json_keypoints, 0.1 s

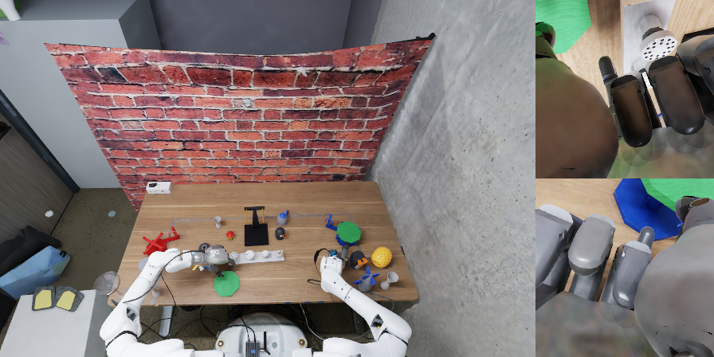R 561 -431 69, 96 -28 -7, 2 -16 99, 30, tips -65 -144 229, -62 -182 228, -30 -139 134, -6 -137 139, 10 -146 127. L 454 161 54, -4 -12 -99, 67 -74 6, 49, tips -63 142 220, -64 203 220, -28 153 120, -7 157 116, 12 162 110. Camera -71 -41 1339, 65 0 -76, -2 -100 -1
{"right": {"points": [445.9, -396.5, 77.1, 560.0, -426.6, 44.3, 561.2, -434.4, 93.5], "thumb": [-64.6, -143.6, 228.8], "index": [-61.7, -181.9, 228.4], "middle": [-29.5, -139.5, 134.0], "ring": [-6.0, -137.1, 139.5], "little": [9.7, -146.2, 127.0]}, "left": {"points": [458.7, 174.6, 173.2, 477.0, 135.3, 56.2, 431.0, 186.0, 52.1], "thumb": [-62.7, 142.5, 219.7], "index": [-63.9, 203.1, 220.1], "middle": [-28.2, 153.4, 119.7], "ring": [-7.5, 157.0, 116.3], "little": [11.8, 161.6, 110.1]}}

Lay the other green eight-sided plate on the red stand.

{"right": {"points": [445.4, -396.1, 76.5, 559.5, -425.8, 42.5, 560.8, -434.2, 93.9], "thumb": [-64.4, -143.8, 228.7], "index": [-61.6, -181.7, 228.3]}, "left": {"points": [441.6, 165.3, 157.8, 460.4, 137.0, 37.9, 422.8, 193.2, 37.8]}}
